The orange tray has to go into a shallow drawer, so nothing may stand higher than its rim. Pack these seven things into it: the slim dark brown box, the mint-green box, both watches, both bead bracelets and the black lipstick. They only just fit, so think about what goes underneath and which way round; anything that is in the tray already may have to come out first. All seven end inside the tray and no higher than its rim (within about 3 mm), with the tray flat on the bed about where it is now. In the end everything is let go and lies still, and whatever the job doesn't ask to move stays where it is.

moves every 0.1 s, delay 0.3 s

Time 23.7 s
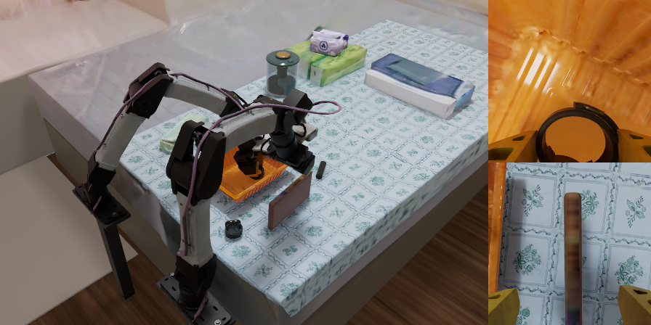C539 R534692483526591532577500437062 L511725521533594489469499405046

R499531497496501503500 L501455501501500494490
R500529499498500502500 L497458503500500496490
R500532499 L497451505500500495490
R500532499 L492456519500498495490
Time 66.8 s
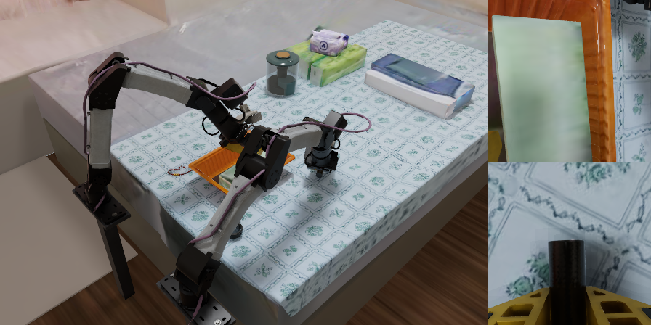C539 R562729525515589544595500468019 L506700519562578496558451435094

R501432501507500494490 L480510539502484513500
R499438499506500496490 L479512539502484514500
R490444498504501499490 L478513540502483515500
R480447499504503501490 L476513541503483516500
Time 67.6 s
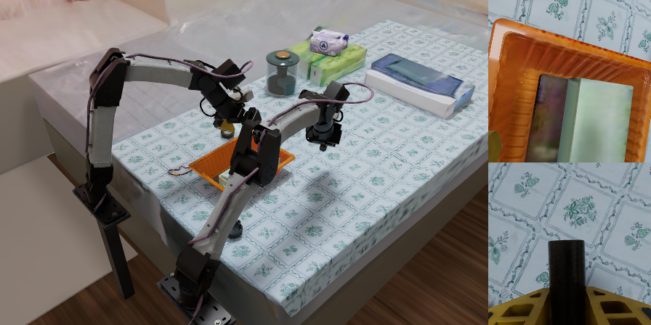C539 R561700526520583551594498465019 L501699540549585516579463452094

R449500499497510513490 L474512538502484515500
R452502499497511513490 L473512539503484516500
R454503498497512512490 L472512538503484516500
R454502497497512512490 L471512538502484517494
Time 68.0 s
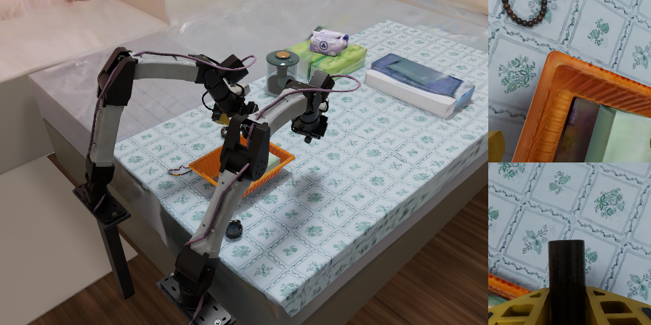C539 R547697527515586549591507460019 L498700552539589523588471462090

R454500497498512512490 L470512538502483517494
R455499499498512512490 L470512538502483517500
R454499498498512512490 L469512536502483517500
R454500499498511512490 L468512535502484518500
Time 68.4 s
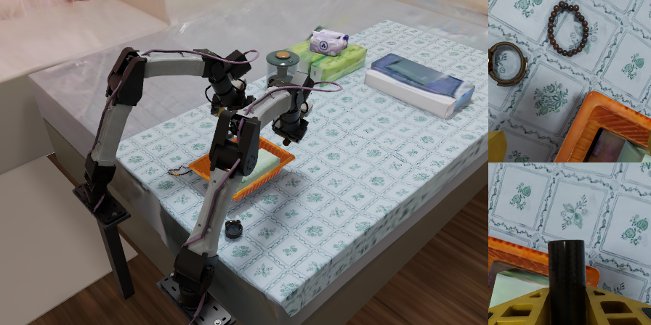C539 R532700528508589544586517451019 L495701563527591531595481474084

R453502498498511513490 L468511535501484518500
R452501498498511513490 L470510523500488515500
R452501498498511514490 L472510511499492513500
R452500499498511514490 L475509501498495511500
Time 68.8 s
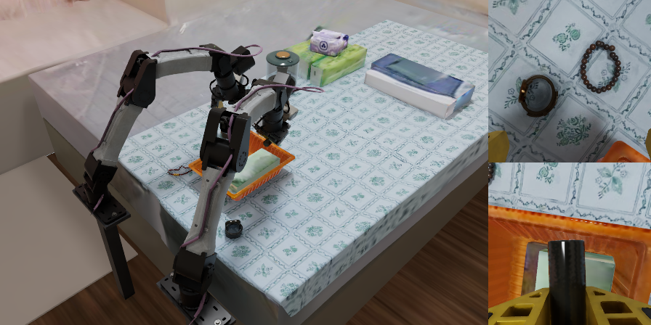C539 R518703529501591541578524443019 L493702575514592537599490488084

R453500500499509510490 L481507499499497509500
R453501499500507507490 L484506500499497508500
R462507499501504504490 L485506501500497507500
R473512502503503501490 L485506501500497507500
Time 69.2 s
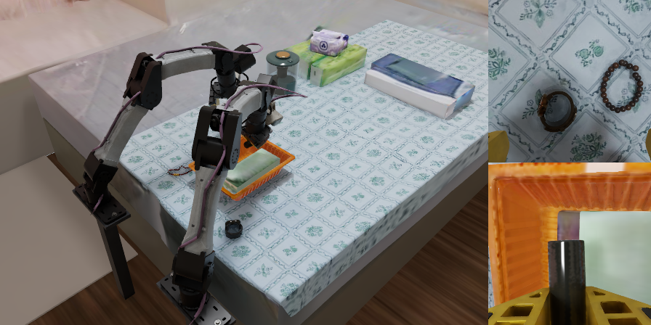C539 R504706529493593537569531435019 L490703578508593537600495493084

R488517503504503500490 L485507501500498507500
R497520504504503499490 L486507501499498507500
R501511504504502499490 L486507501499498507500
R500508507505501498490 L486507501499498507500
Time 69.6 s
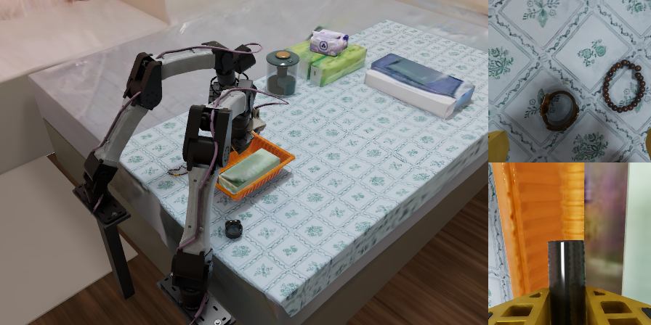C539 R492712528490593535566532432019 L489703578507593537600495493084

R498509508504500498490 L486507501499498507500
R497509505503500498490 L486507501499498507500
R495510505 L488506501500498506500
R495512505 L489505501500498505500
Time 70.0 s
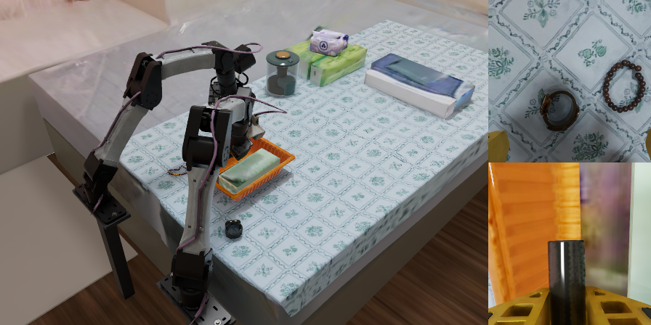C539 R492716529490592537565534432019 L489703578506593537600496493084

R495513505 L490504502500498504500
R496514503 L490504501500498504500
R496517502 L490504501500498504500
R496520500 L490504501500498504500
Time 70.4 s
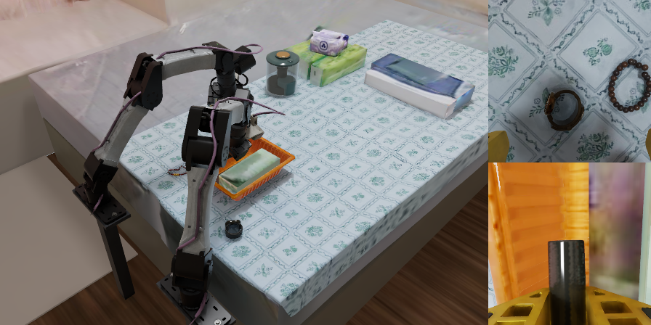C539 R491717531491591540565536433019 L488704578505593537600497493084

R496522500497500499490 L490504501500498504500
R497521499497500499490 L490504501500498504500
R498518499 L491504501499499504500
R498515498 L492504500499499504500
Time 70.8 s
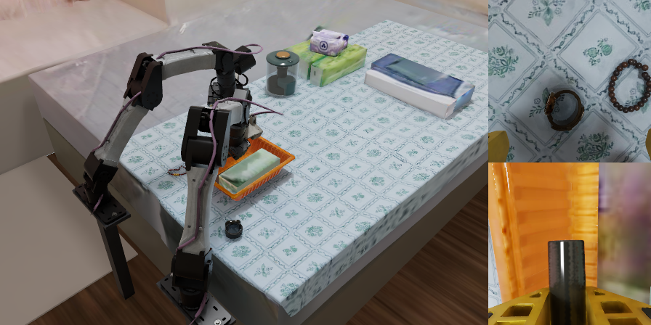C539 R490718532491591541565536433019 L488703578505593537600497494084

R498513497 L493504500
R498513497 L496503500
R498513497 L497503500
R498512497 L497503500
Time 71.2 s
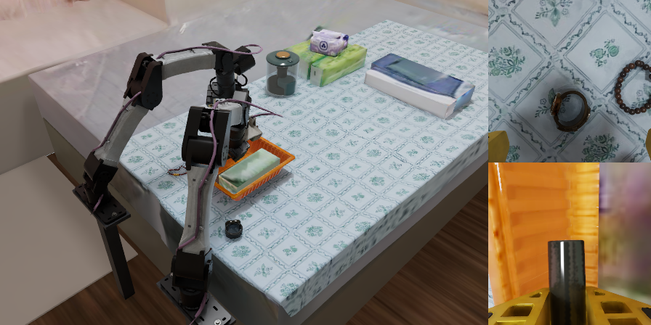C539 R490719532491591541565536433019 L487704578502593537600500495084

R498512497 L498503500
R498512497 L498503500
R498512497 L498503500
R498512497 L498503500
R498511497 L498503500
R499509498 L498503500
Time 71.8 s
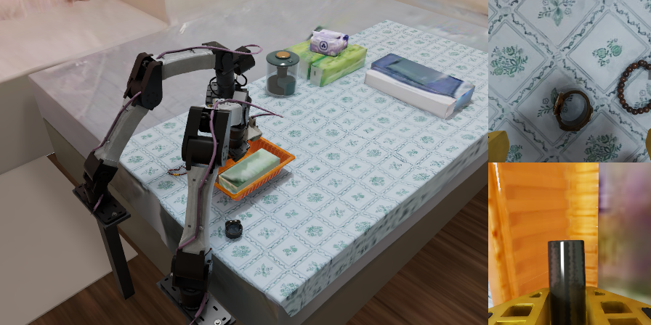C539 R490720532491591540565536433019 L486704578502593537600500495084

R500504499 L498503500
L498503500
L498503500
L499503500
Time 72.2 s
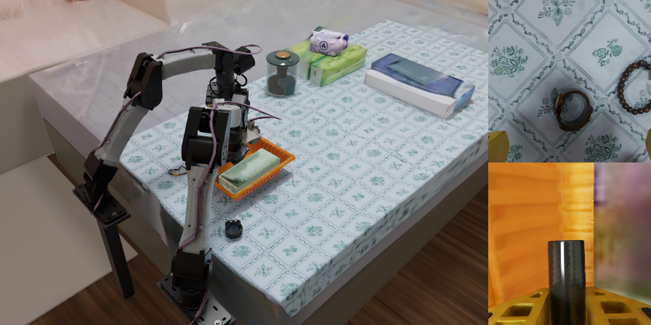C539 R490722531492592539565534433019 L486704578502593537600500495084

L499502500
hold
hold
hold
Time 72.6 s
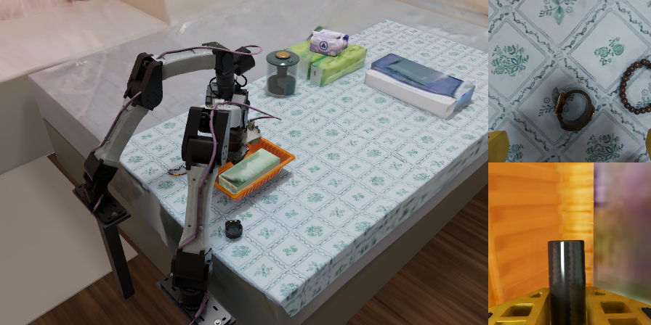C539 R490722531492592539566534433019 L486704578501593537600501495084

R500500500500500500514 L499516499497493499500
R500500500500500500511 L498531497494486499500
R500500500500500501509 L499530497494487499500
L499537496493484499500
L500538494493482498500
R501501498 L501528495494485497500
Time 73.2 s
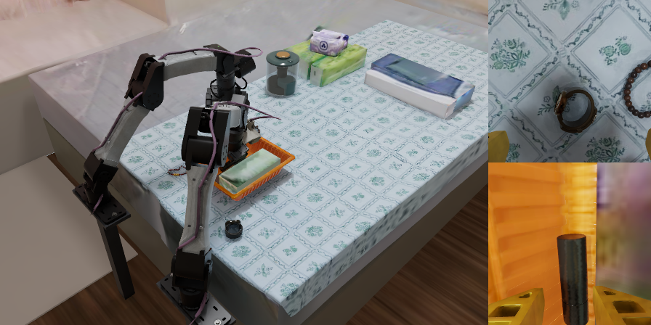C539 R490722532492592539566535433030 L485710578497594534600502504084

R501487499502500500500 L502529495495490497500
R501474499505500500500 L503529496496494497500
R501459499508500499500 L504526497498496496500
R501445499511500498500 L505523498498498497500
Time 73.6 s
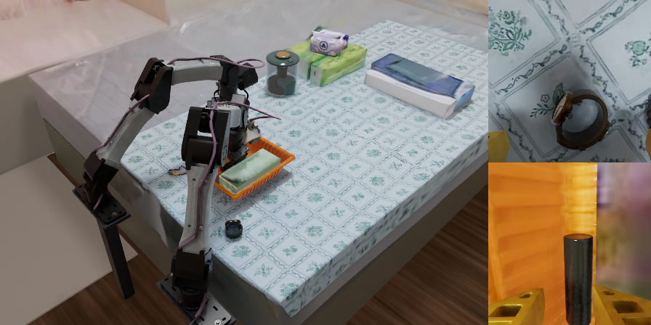C539 R490722532492592539566535433030 L484720577492595529598503518084

R501434500514500498500 L505519499499499497500
R501446500511500498500 L506512500499500496500
R501456487508499497506 L505508498499500497500
R502464474505498496506 L505504498498500497500
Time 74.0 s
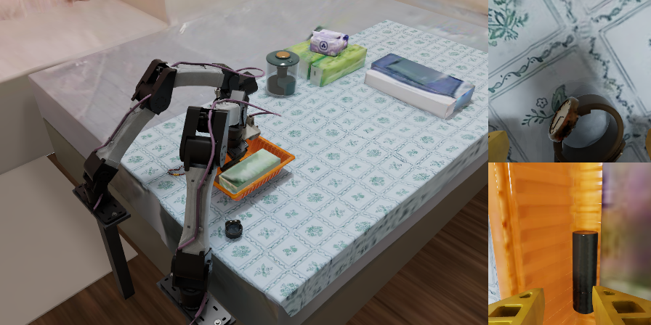C539 R490713532493589546566538436030 L484727577491596528598503521084

R502465468504498495500 L504502498498500497500
R503469464503497493509 L504502498
R506479461501496491509 L503502498
R507491454498496491505 L503502497
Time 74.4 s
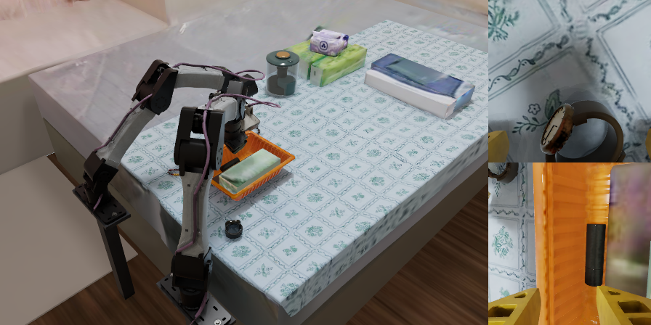C539 R489704526494587549568540438035 L484728577492596528598502521084

R508494466498497493500 L503502497
R509494466498497492509 L503502497
R509493464498497491509 L503502497
R508495455497496490505 L503502497
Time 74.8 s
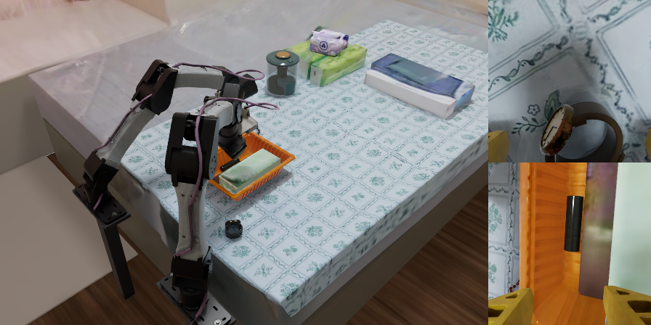C539 R489702514498588547572534439044 L484728577492596528598502521084

R508491467499497492500 L503502497
R508492467499497492509 L502502497
R508495464498497492509 L502501498
R508499455496496491505 L502501498
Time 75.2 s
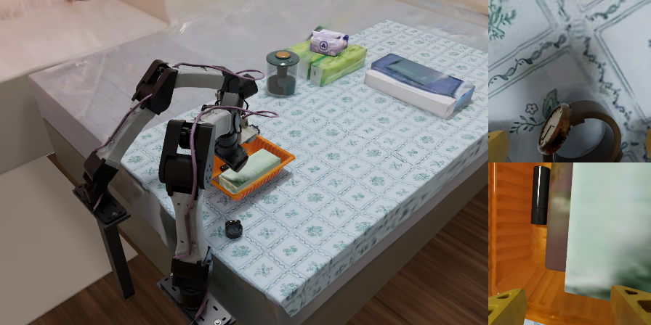C539 R489703503502590543576527440052 L485728577493596528598501521084

R508495467498497493500 L502501498
R508495466498497492509 L502501498
R507497463497497492509 L502501498
R507500453495496491505 L501501498
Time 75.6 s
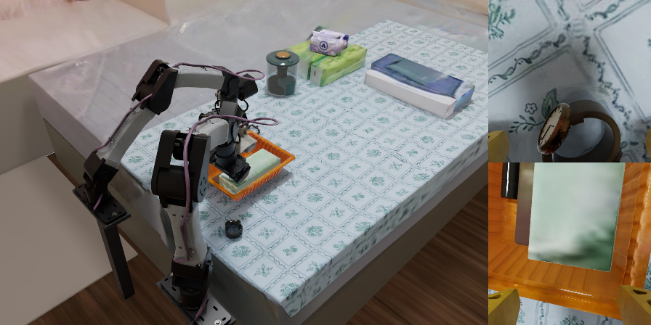C539 R490705492506591540579520442061 L485728577493596528598501521084

R506497465496497493500 L501501498
R507498465496497492509 L501501499
R506500464496497492509 L501501499
R506502459495497492505 L501501499
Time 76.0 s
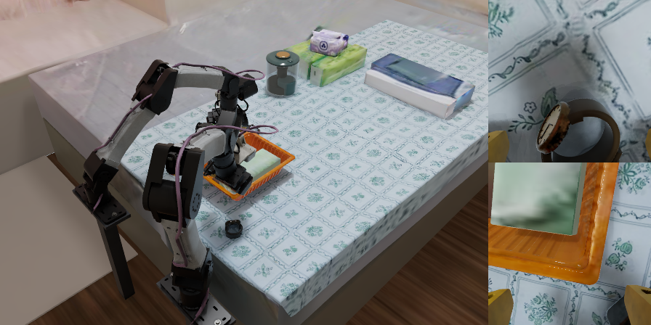C539 R491705480511592537581513443070 L485728577493596527598501521084

R506499464496497493500
R505498476497498495500
R504504483497498496500
R503508487498498497500
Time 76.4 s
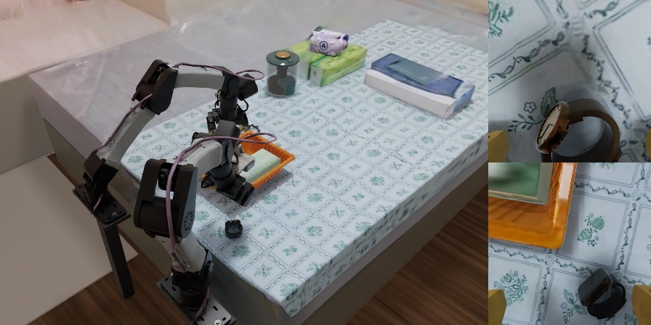C539 R492707471516593534583506445079 L485729577493596527598501521084

R503509488499499497500
R504505492501499497500
R505501496502500497500
R506501498503500497500
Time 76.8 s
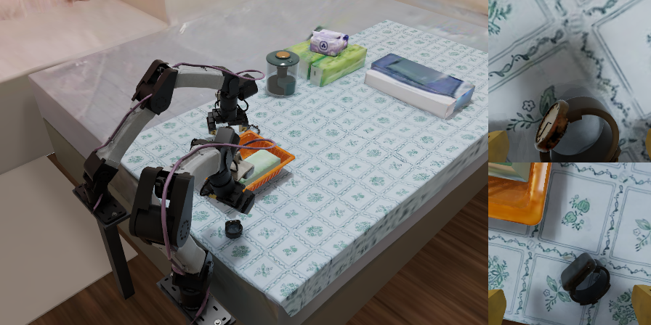C539 R492710465516594530584502446079 L485729576494596527598501521084

R505502497502500497500
R505502497502500497500
R505499498503499497500
R505497500503499497500
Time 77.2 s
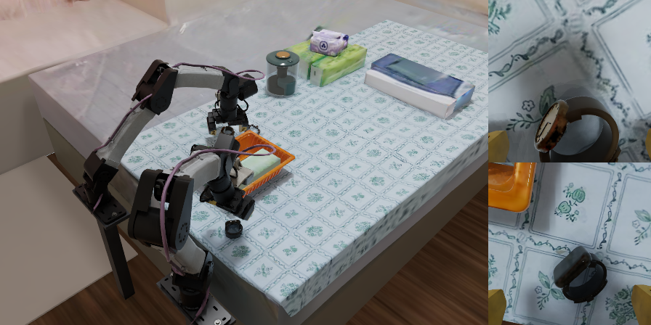C539 R492713464517594529584501447079 L485729577494596526598500521084

R505495501503500497500
R504494502503500498500
R504494501502500498500
R503495500
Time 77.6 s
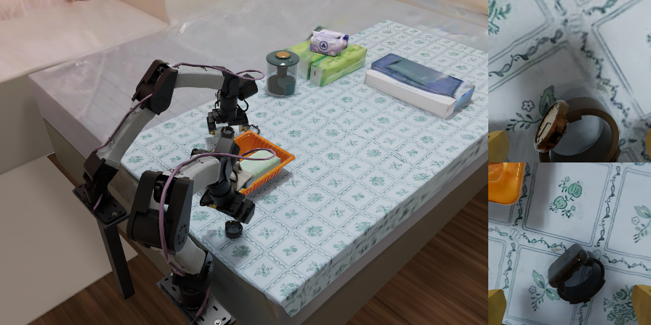C539 R492714463518594530585501447079 L485729577494596526598500521084

R503495500
R504495500
R503495500
R503495500
R503495500
R503495500
R503494500
R503495500
R503496500
R503497500
R502497500
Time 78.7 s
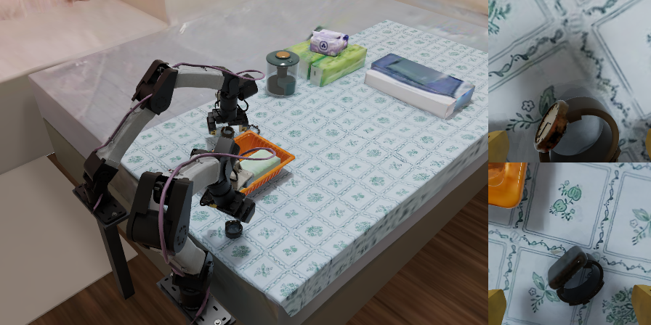C539 R493714463518593531585501447079 L485729577494596526598500521084

R502497500
R502497501
R502497501
R502497501
R502498501
R502497501
R501497501
R501497501
R501497501
R501509499 L500500500501500500460
R502518497 L500500500500500500460
R502523496 L500500499500500500460
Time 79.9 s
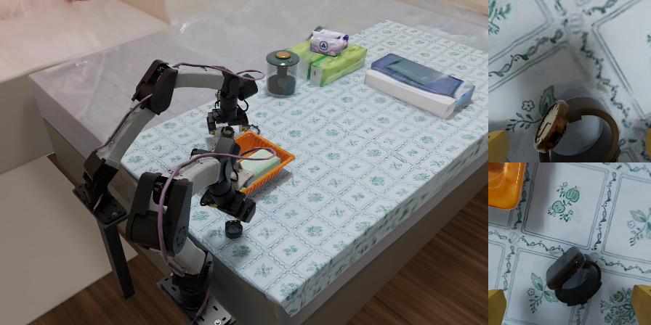C539 R493714463519593531585500447079 L485729577494596526598500521084

R502522498 L500500499500500501460
R502517503 L499500499500500501460
R501515504 L500500499500500501460
R501513504 L500500499500500501460
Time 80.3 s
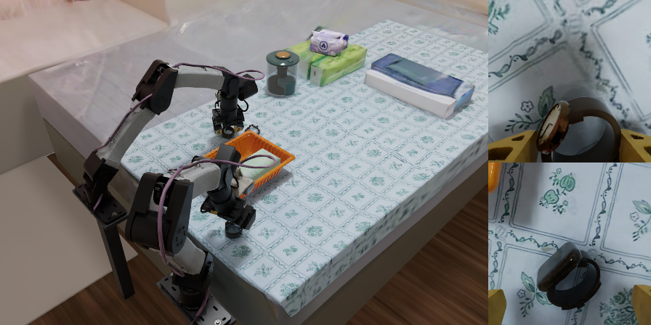C539 R493720461519594529585500447079 L485729577494596527598500521046

R501509503
R501508503
R500509502
R500511501
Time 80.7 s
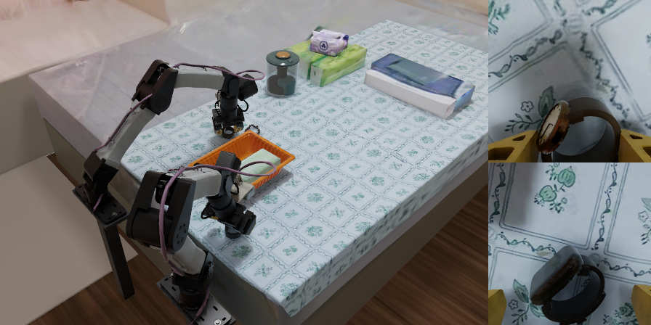C539 R493724462519593531585500447079 L485729577494596527598500521046

R500512500
R500509500
R500506501
R500503501
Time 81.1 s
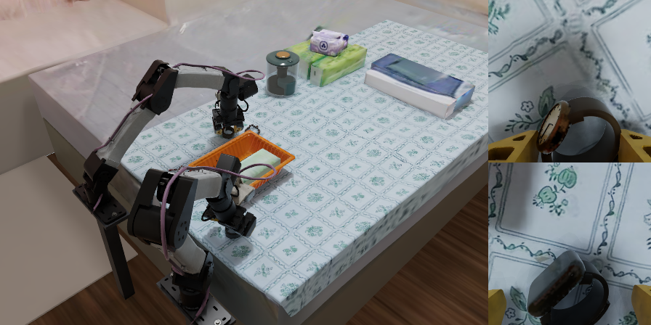C539 R493726462519593531585500447079 L485729577494596526598501521045

R500503500
R500504499
R499504499
R499504499
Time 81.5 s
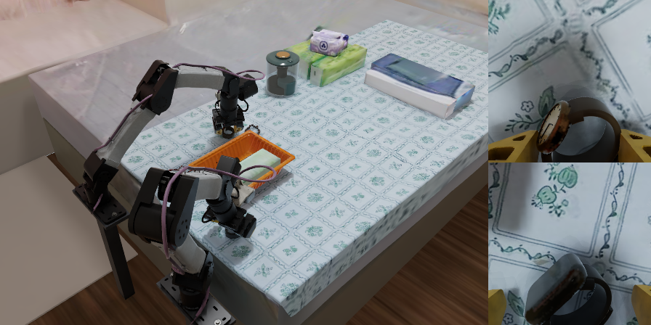C539 R494727462520593532585500447079 L485729577494596526598501521045

R499504498
R499504498
R499504498
R499504498
R499504498
R499503499
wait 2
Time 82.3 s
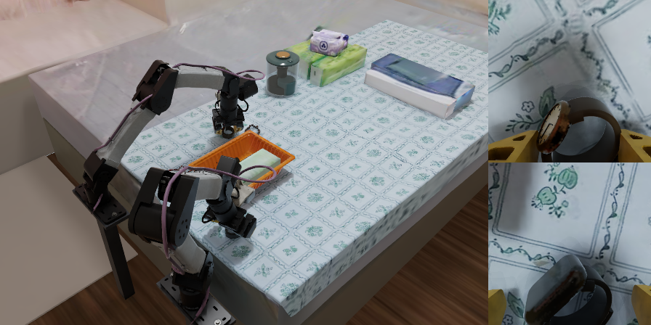C539 R494727462520593532585500447079 L485729577493596527598501521045

hold
hold
R500500500501500500460 L500487500501500499490
R500500500501500500460 L500474500502500498490
R500500500500500500460 L500459500503500496490
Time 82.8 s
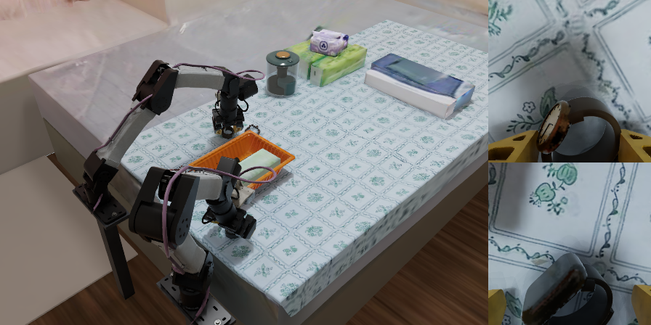C539 R493728462520593531585500447079 L485729577493596527598501521045

R500499500500500500460 L503446502504500494490
R500499500500500500460 L504435503506500492490
R500499500500500500460 L505440503506500492490
L504437501506500491490
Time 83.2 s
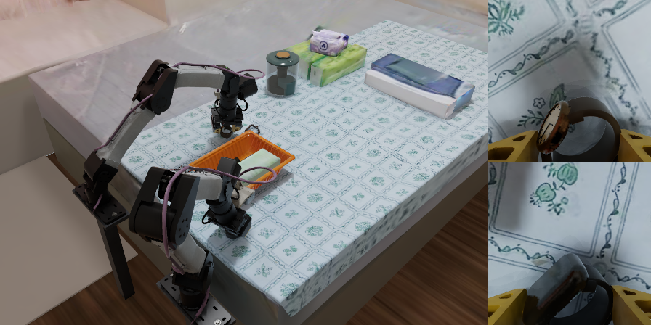C539 R493728462519593531585500447050 L484726576491596526598504521045

L503437499506500492490
L503433497506500491490
L502443497505500492490
L507451484505496490490
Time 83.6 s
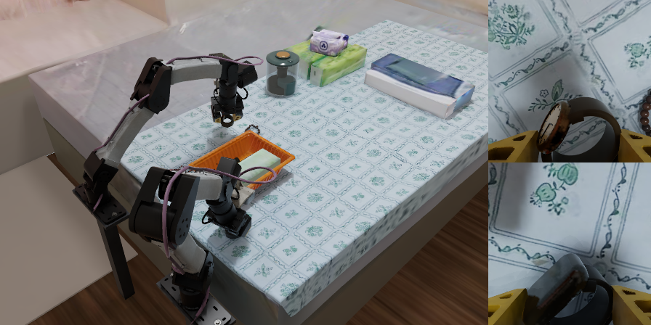C539 R493728462519593531585500447050 L485714577494596529598500522045

L512459470504492488490
L516463464504491487490
L519472459504489486490
L518480461504487486490
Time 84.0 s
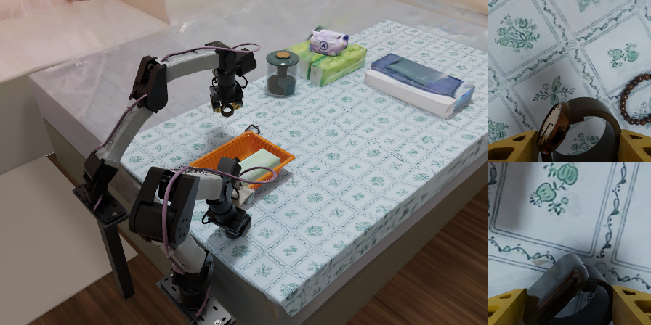C539 R493728462519593531585500447050 L486705575497595532597495525045

L518488462504485485490
L515487477504488486490
L517486477504488485490
L520484474505487484490
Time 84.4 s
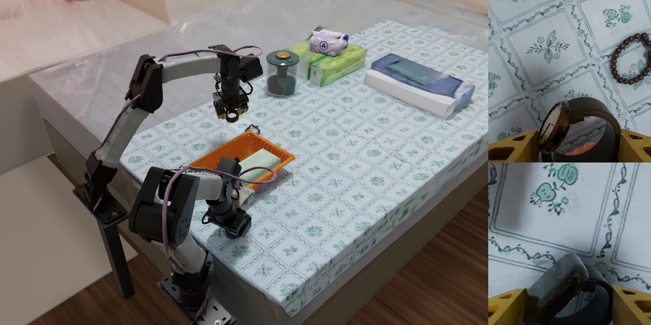C539 R493728462519593531585500447050 L490704560498595532594491533045

L520486468504486484490
L522487463504490486490
L522488463503493487490
L516496475503495489490
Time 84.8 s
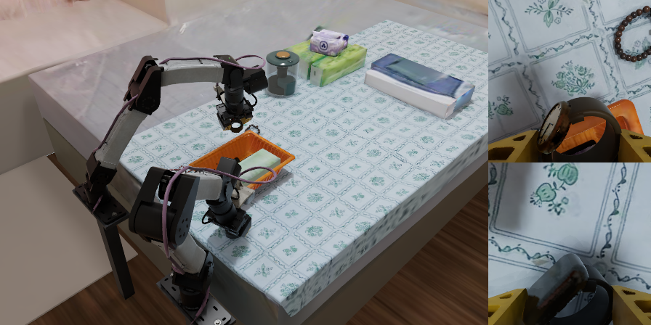C539 R493728462519593531585500447050 L494706551500594534589484543045

L511504486502496490490
L507509495502497491490
L507509501502497491490
L509498502503498491490
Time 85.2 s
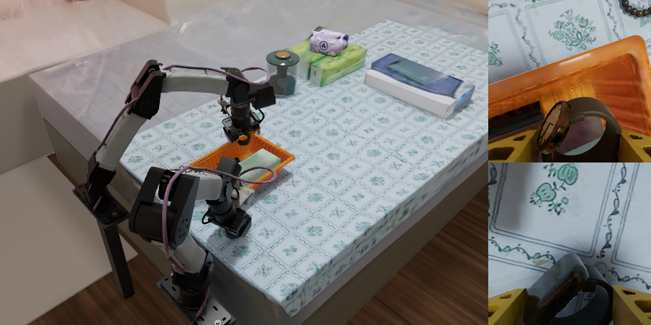C539 R493728462519593531585500447050 L499711540502594535587481545045

L513496502503499491490
L514497501502500491490
L511499500501500493490
L510502499501500495490
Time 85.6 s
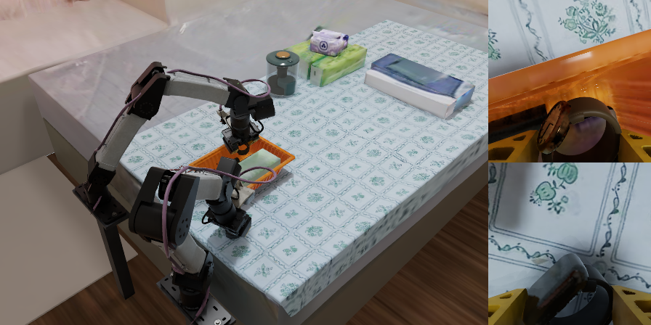C539 R493728462519593531585500447050 L499717540503593536585479548045

L511502498501500495490
L511504497500500496490
L511504496500501496490
L510505497500501497490
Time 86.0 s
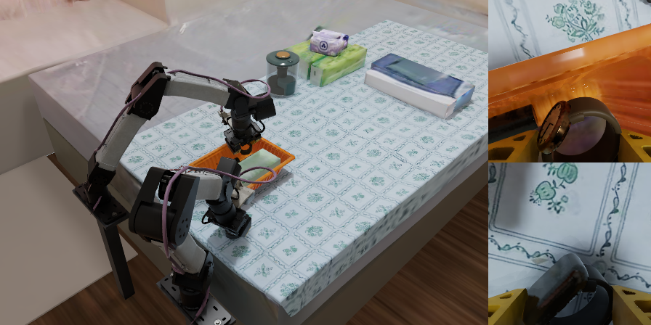C539 R493728462519593531585500447050 L501718540505593537584476548045

L511503497500501496490
L511504498500500496490
L510502498500500496490
L509499498500500496490
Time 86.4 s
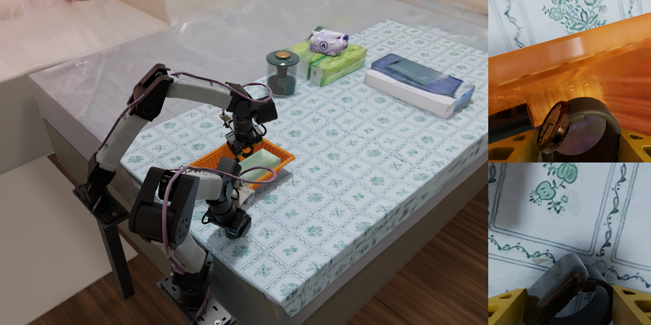C539 R493728462519593531585500447050 L502721540505593537585477548045

L509496499500501495490
L509494499501501495490
L509494499501501495490
L507494498500501496490
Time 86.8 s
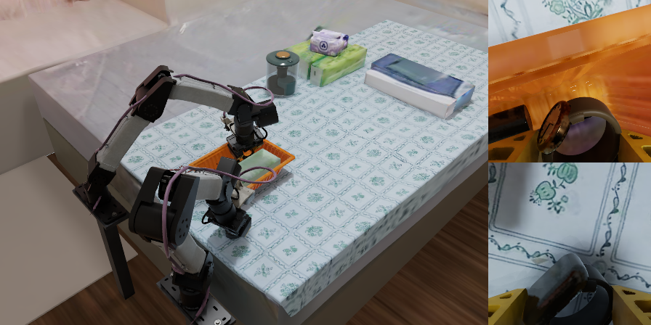C539 R493728462519593531585500447050 L502723540504593537584477548045

L507495498500501496490
L506495498500501496490
L506495498500501496490
L506495498500501496490
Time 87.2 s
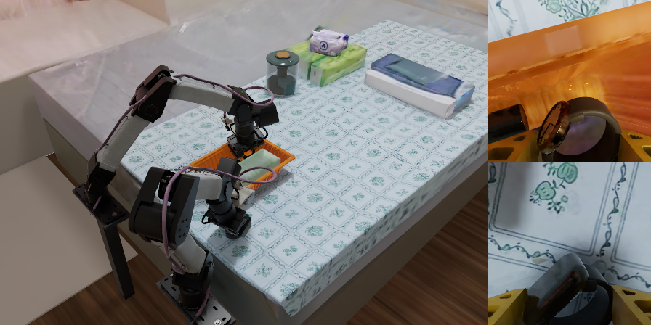C539 R493728462519593531585500447050 L503723540505593537584476548045

L506495498500501496490
L506495498500501497490
L505495498500501497490
L504495498
L504495498
L504495498
L504495498
L503495498
L503495498
L503496499
L502495499
L502495499
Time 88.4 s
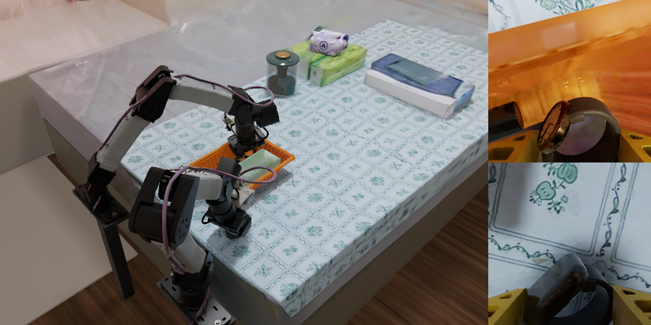C539 R493728462519593531585500447050 L504723540507592537584474548045

L502496499
L502496499
L502496499
L502496499
L502496499500500498515
L501496498500500498515
L501496498500500499514
L501496498
L501496499
L500496499
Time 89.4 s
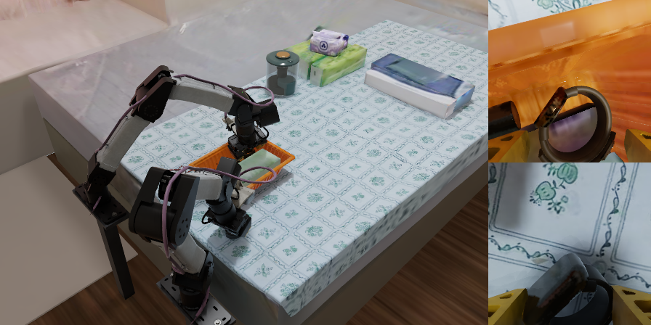C539 R493728462519593531585500447050 L504723540507592538584474548059

R500487500502500499490 L500496499
R500473501504500499490 L500496499
R500452500505500498490 L501482499501500496500
R499441497505500498490 L501468499502500493500
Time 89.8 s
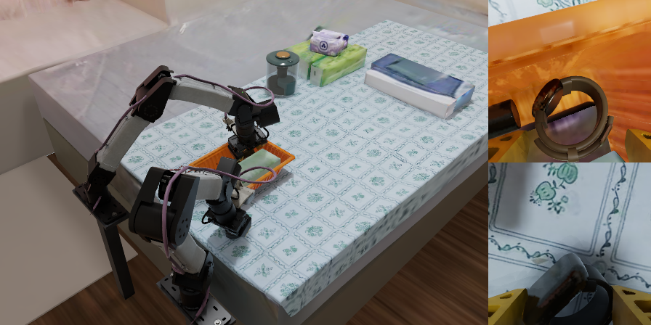C539 R493727462520593532585500447050 L504723540507592538584474548059

R495446499500494499490 L500446500504501488500
R491456502495488499490 L499426500506501484500
R488479507490482500490 L489427502506508487500
R486495511487479501490 L479440503506514493500
